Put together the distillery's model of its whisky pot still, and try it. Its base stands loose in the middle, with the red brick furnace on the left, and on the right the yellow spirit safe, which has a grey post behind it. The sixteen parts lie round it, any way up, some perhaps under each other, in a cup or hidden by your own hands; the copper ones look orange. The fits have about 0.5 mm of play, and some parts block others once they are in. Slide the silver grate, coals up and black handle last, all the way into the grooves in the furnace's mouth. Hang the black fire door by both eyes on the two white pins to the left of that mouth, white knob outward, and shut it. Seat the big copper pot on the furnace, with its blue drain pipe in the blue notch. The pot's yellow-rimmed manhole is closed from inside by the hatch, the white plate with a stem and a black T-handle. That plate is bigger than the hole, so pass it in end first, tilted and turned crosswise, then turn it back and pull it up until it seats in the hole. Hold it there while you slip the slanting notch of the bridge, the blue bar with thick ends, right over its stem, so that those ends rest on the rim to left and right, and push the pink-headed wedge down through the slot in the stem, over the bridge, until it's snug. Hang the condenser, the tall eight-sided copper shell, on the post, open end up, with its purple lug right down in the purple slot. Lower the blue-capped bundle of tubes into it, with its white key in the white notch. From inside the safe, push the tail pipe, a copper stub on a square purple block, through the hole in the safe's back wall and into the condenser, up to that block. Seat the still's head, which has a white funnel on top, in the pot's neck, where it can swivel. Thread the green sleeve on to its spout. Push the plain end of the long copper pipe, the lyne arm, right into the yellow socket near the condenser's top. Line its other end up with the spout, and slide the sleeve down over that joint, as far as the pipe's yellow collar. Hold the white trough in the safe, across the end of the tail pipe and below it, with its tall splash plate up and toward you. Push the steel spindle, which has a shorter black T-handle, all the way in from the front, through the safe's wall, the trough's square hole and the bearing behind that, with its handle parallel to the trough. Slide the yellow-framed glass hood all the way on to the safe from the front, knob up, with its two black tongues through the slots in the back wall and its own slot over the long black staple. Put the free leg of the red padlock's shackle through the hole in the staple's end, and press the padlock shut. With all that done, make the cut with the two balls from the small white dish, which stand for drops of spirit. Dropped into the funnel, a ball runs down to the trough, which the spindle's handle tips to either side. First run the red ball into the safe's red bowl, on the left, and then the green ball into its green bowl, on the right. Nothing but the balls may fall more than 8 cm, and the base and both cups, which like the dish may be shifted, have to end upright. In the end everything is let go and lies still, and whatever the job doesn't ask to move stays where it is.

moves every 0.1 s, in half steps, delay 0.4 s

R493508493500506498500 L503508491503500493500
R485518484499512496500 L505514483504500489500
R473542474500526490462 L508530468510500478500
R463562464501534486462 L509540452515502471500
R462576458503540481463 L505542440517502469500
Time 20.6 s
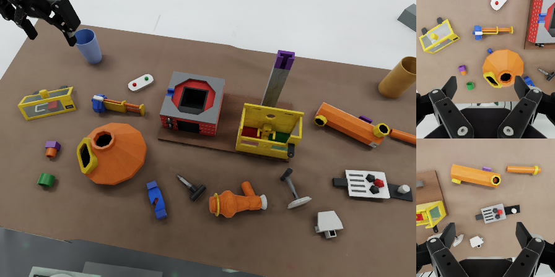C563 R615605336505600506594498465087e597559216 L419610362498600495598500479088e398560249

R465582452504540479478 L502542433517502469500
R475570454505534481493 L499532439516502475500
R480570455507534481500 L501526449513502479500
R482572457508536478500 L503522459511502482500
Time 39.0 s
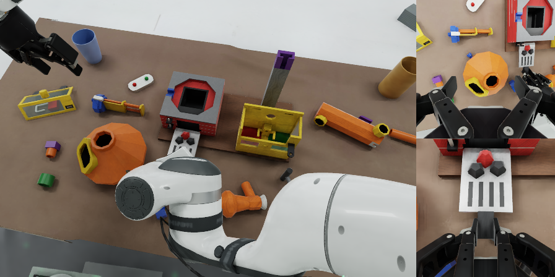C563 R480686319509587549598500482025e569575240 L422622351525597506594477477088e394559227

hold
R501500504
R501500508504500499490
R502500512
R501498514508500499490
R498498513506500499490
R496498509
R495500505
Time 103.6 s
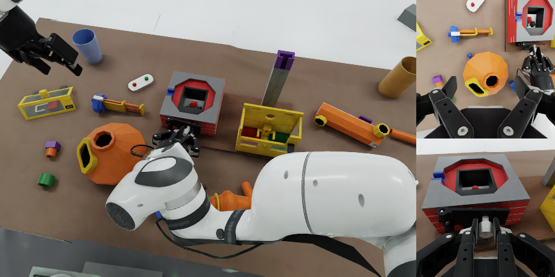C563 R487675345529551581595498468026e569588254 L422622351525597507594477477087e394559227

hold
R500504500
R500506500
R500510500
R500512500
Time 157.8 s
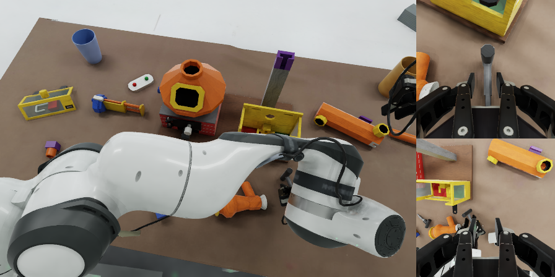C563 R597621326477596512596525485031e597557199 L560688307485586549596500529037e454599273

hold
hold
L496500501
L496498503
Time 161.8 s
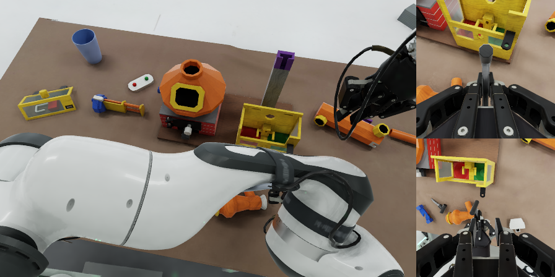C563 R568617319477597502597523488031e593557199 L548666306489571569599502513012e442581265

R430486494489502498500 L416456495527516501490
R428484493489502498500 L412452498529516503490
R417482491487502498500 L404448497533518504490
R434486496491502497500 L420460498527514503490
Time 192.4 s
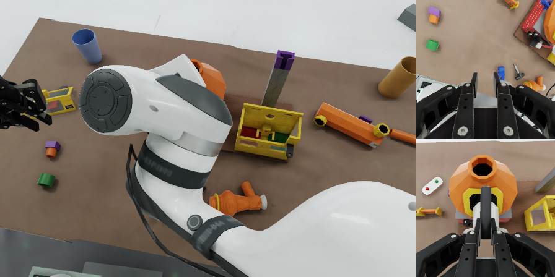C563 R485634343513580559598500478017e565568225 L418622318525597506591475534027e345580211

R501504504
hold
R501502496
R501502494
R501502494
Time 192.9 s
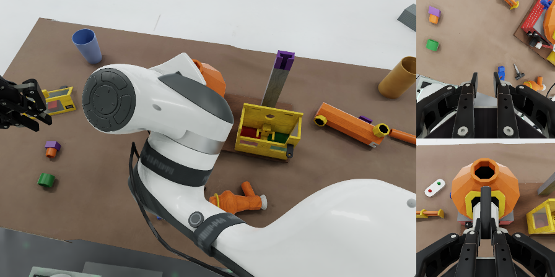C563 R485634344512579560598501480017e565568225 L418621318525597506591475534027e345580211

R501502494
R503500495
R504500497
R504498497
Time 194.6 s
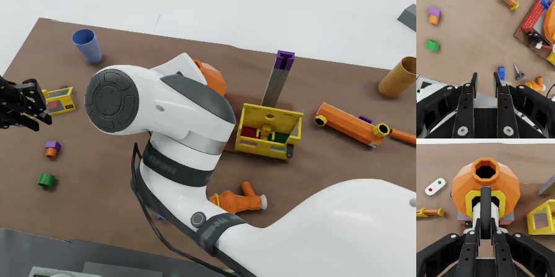C563 R485634344511579560598500481017e566568225 L418621318525597506591475534027e345580211

R504500522
R501500526
R501500530
R500500535
R501502536
R498502535
R498504535
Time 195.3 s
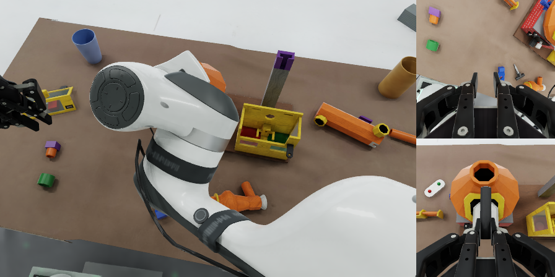C563 R486634346511579560598501481017e566568225 L418621318525597506591475534027e345580211

R497504537
R497506537
R497506537
R494508536
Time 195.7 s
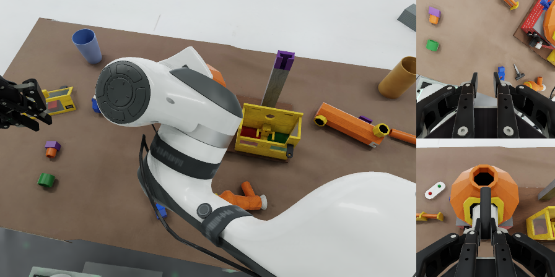C563 R487633348510579561598501482017e566568226 L418621318525597506591475534027e345580211

R494508532
R492508526
R492508522
R491508520
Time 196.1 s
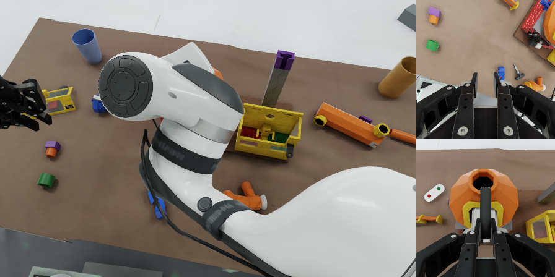C563 R488633350511578561598501482017e566569227 L418621318525597506591475534027e345580211

R491506520
R491506520
R491506518
R490502512
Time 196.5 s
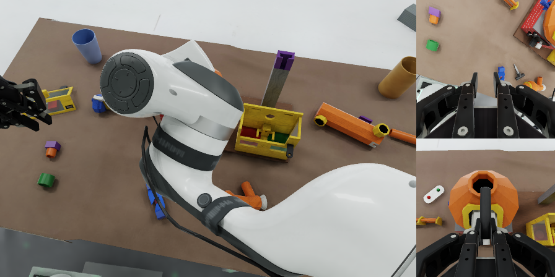C563 R488633351511578561598501482017e565569227 L418621318525597506591475534027e345580211

R491498504
R491494497
R495494495
R499494492
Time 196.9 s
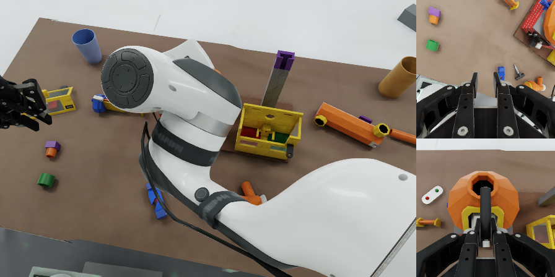C563 R488634353512579561598500481017e564571229 L418621318525597506591475534027e345580211

R499498492
R501500492
R501500494
R501500494
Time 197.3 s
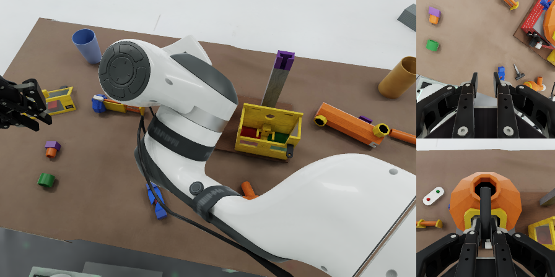C563 R487634355511579560598500481017e563572230 L418621318525597506591475534027e345580211

R503498495
R503498495
R503498495
R503498495
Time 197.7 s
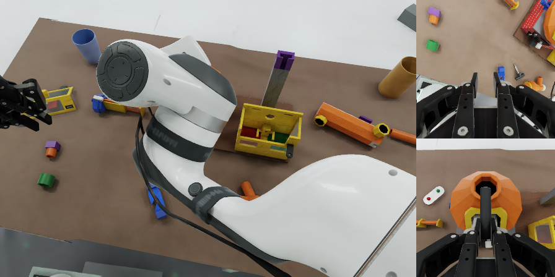C563 R486634354511579560598500481017e563572230 L418621318525597506591475534027e345580211

R503498495
R503500495
R503500495
R503500495
R504502497
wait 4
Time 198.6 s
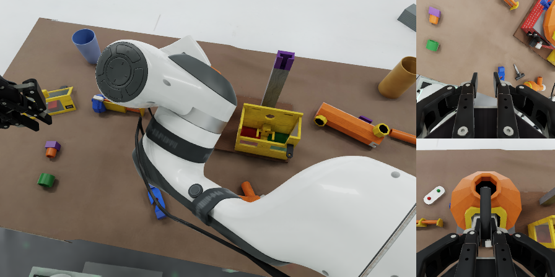C563 R486634353511579560598500481017e563571230 L418621318525597506591475534027e345580211

R498500502
R496500503
R496500503
hold
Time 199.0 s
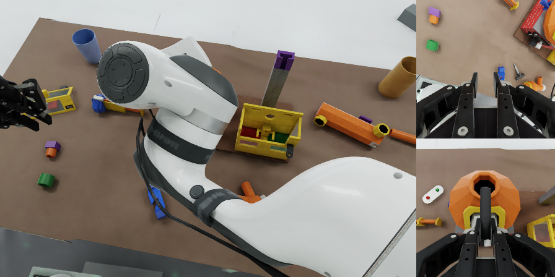C563 R487634353511579560598500481017e563571229 L418621318525597506591475534027e345580211

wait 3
R500504500506502499490
R500506498514502497490
R499508494524500496490
R500508490531500492490
R499506484535500492490
R498504480537498491490
R500506480537498491490
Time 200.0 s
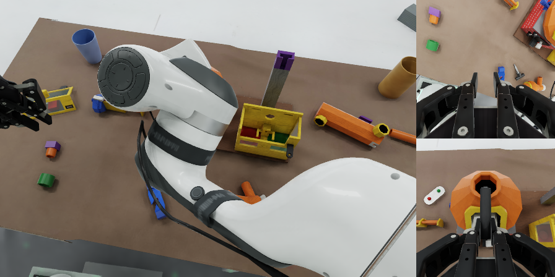C563 R486635353511578562598501480017e563571229 L418621318525597506591475534027e345580211

R501510484537498493490
R502514487535498494490
R503518491531498492490
R503518495521498494490
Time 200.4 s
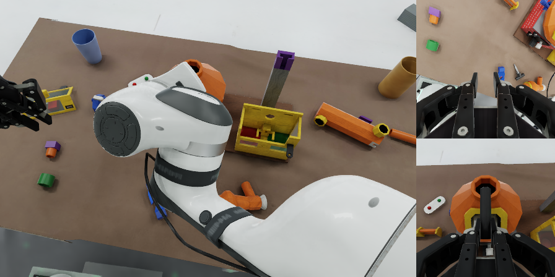C563 R486636352515566574598501480017e563570226 L418621318525597506591475534027e345580211

R504522497521500494490
R506526497523500492490
R506526497519502492490
R508530497517502493490
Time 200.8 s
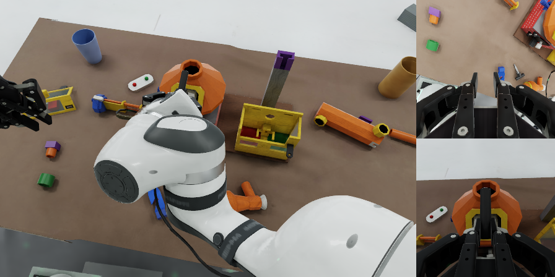C563 R485636349515553584598502481017e563568223 L418621318525597506591475534027e345580211

R508532497515502493490
R508532499513502494490
R508532501509502494490
R509532503505502495490
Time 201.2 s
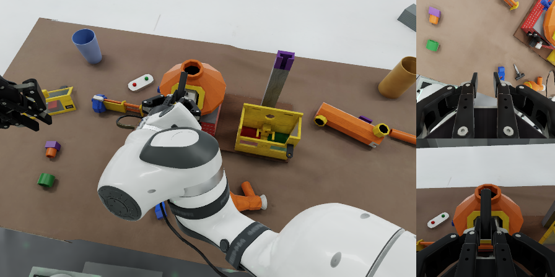C563 R485636349515544588598503482017e563568222 L418621318525597506591475534027e345580211

R509530503503502495490
R509530503503502493490
R509532503503502493490
R509532503503502493490
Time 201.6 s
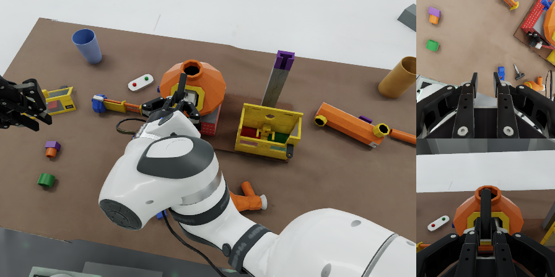C563 R485636348515540590598503482017e563568221 L418621318525597506591475534027e345580211

R509532503503502493490
R509528504501502494490
R507526505
R507522505499502496490
R507518505
R507514505495502497490
R507510507493502497490
R507506507493502497490
R505502507491500497490
R503498508491500497490
R504494511491500497490
R503492516493500497490
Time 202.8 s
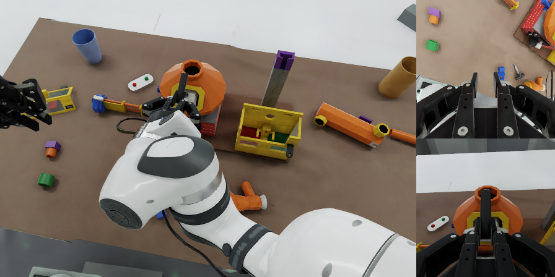C563 R485636348516541590598504481017e563568221 L418621318525597506591475534027e345580211

R503492518495500495490
R502490520
R504490520
R502490520
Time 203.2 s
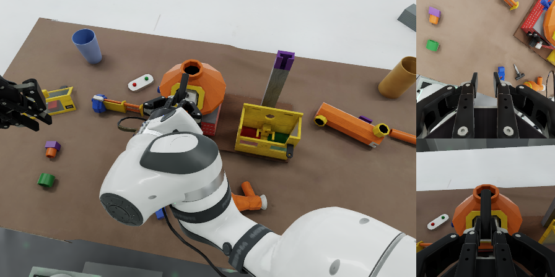C563 R486636348515543589598504481017e563568221 L418621318525597506591475534027e345580211

R501490518
R501492516
R499492516
R499492516
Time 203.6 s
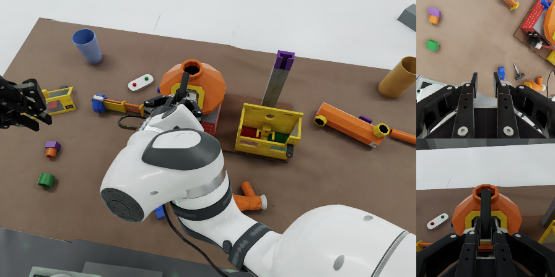C563 R486636349515545588598504481017e564568221 L418621318525597506591475534027e345580211

R499492514
R496494511
R496496509
R495498507
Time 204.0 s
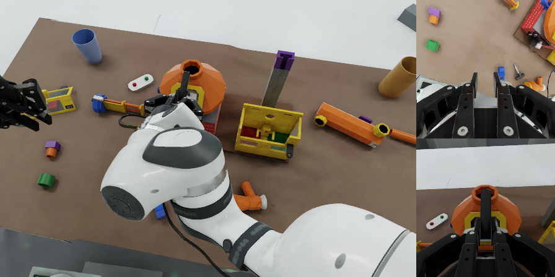C563 R486636349516545588598503481017e564568222 L418621318525597506591475534027e345580211

R494498503
R494500499
R495500497
hold
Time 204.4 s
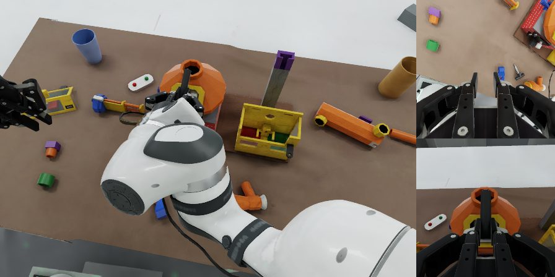C563 R487635351516545588598502481017e563568222 L418621318525597506591475534027e345580211

hold
hold
hold
R502502500
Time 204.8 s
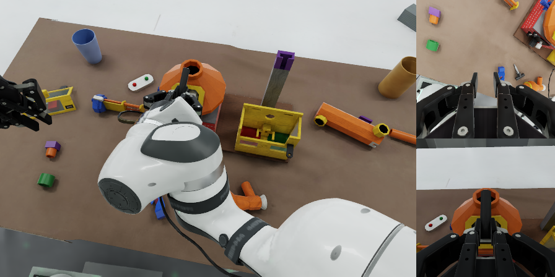C563 R486635351516545588598501481017e563569223 L418621318525597506591475534027e345580211

R502504502502500502490
R503508504
R503512506504498499490
R503514506
R503514508
R503512508
R501512508
R501512508
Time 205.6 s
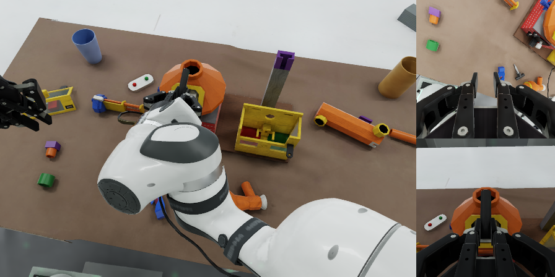C563 R486636351517545588598501481017e562569223 L418621318525597506591475534027e345580211

R499510508505498503490
R499504508505498503490
R499500508507498503490
R497498507507496503490
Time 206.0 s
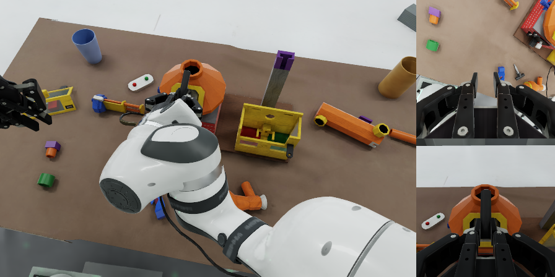C563 R486638351518545587598500480017e562569223 L418621318525597506591475534027e345580211

R497498507507496503490
R497498507507496503490
R497500505
hold
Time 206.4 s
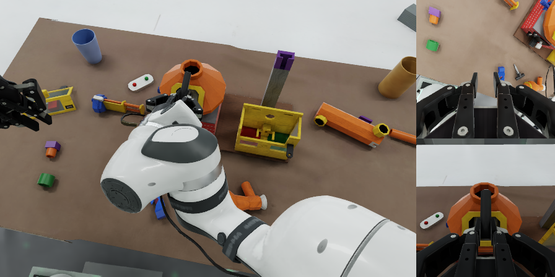C563 R487639352518545587598500480017e561570224 L418621318525597506591475534027e345580211

hold
hold
R504500497
R504500497
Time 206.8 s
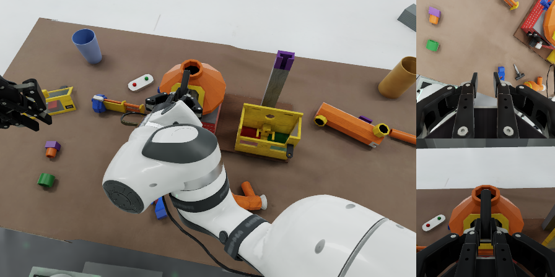C563 R486639353517543589598501481017e561570224 L418621318525597506591475534027e345580211

R504498497
R503498495
R503498495
R503498495
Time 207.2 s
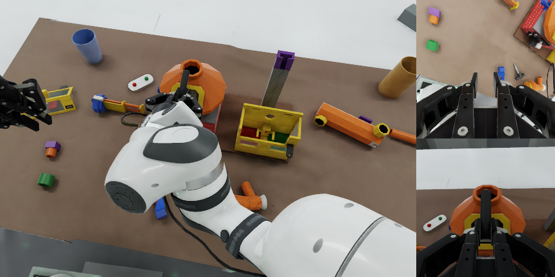C563 R486639353516543589598502482017e561570224 L418621318525597506591475534027e345580211

R503496495
R501496496
R501496496
R501496496
R501496496
R501498496
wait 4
R498504500501500496490
R494508499503498491490
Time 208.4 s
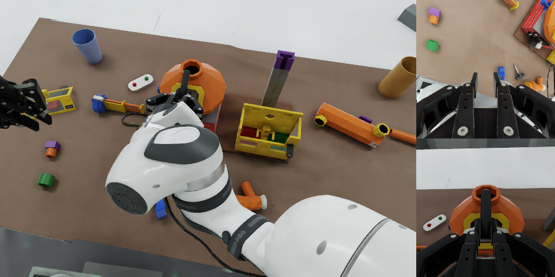C563 R486639352516543589598502482017e562570224 L418621318525597506591475534027e345580211

R489514498505496483490
R486520499508494478490
R484522501508492474490
R483526505507492472490
R487522508501488473490
R490516512497484472490
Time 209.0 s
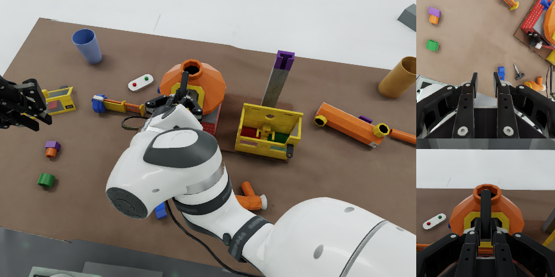C563 R486639351515541590599498484017e561570223 L418621318525597506591475534027e345580211

R494510513493482473490
R494508513491478475490
R496506513489476475490
R500506510489476475490
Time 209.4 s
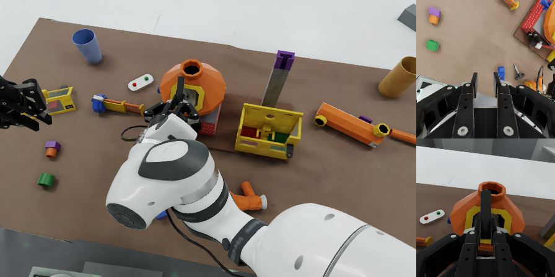C563 R484642350515537592599488489017e560570223 L418621318525597506591475534027e345580211

R501504508487476476490
R503502506488476478490
R503500506488476478490
R505500505488476478490
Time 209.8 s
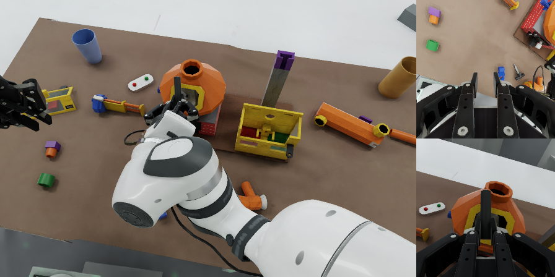C563 R483643351510539592597477499017e560570224 L418621318525597506591475534027e345580211

R505500505487476476490
R503502506487476476490
R503504504488476478490
R503504504486476480490
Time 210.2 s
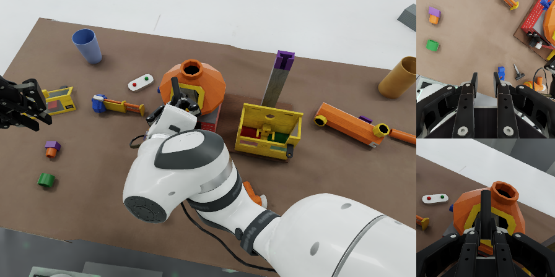C563 R483644352504542590594467511017e562569224 L418621318525597506591475534027e345580211

R506504501487476484490
R508502501487474486490
R512500500488472488490
R514498499490472490490
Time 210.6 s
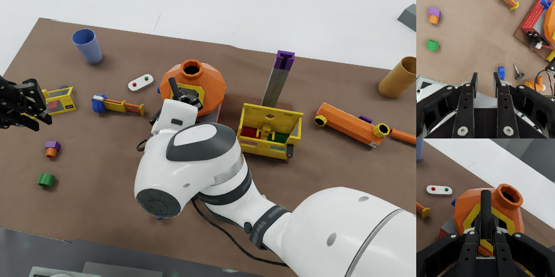C563 R483644352498546589587458524017e564568224 L418621318525597506591475534027e345580211

R514496499492472491490
R514494499494470491490
R513492502494468491490
R513490504496468491490
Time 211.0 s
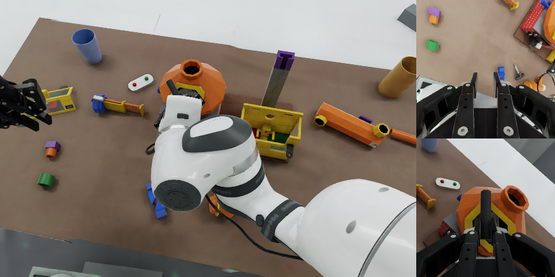C563 R483644352489550586580454537017e567568225 L418621318525597506591475534027e345580211

R513490506496468491490
R511490506496470491490
R511490506496470489490
R509490506496470491490
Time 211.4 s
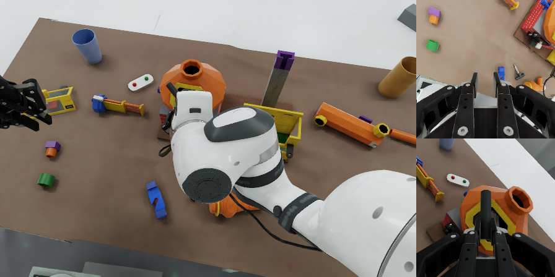C563 R484645351480554582574453549017e570566225 L418621318525597506591475534027e345580211

R507490507498472490490
R507490505500472490490
R503490504501474486490
R500490502503476483490
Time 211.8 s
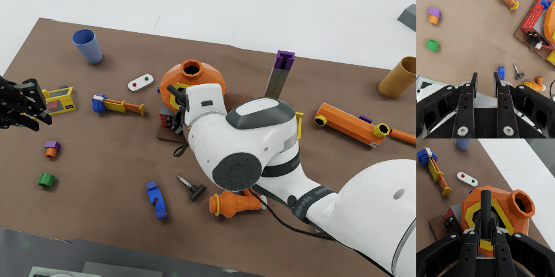C563 R486644351468557576561451562017e573566227 L418621318525597506591475534027e345580211

R500490500505476483490
R502490500505476483490
R506490501505476483490
R509490503507476482490
